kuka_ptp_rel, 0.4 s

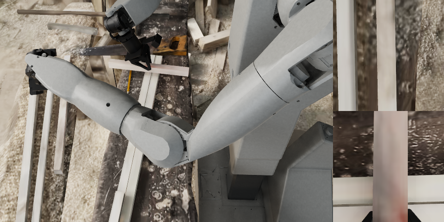R joints -42 -53 70 99 4 39 95, 396 -212 60, -50 7 -86, 13 99 1, 23. L joints 42 12 -42 -67 -29 38 77, 687 -34 115, 5 -42 -91, -99 -15 1, 89. Camera 291 809 1024, 2 -64 -77, -100 -4 0

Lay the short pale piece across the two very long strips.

R: PTP_REL {A1 -5.56, A2 -1.30, A3 7.07, A4 -0.33, A5 -0.65, A6 3.59, A7 -2.22}
R: GRIP(0.0)
L: GRIP(89.7)
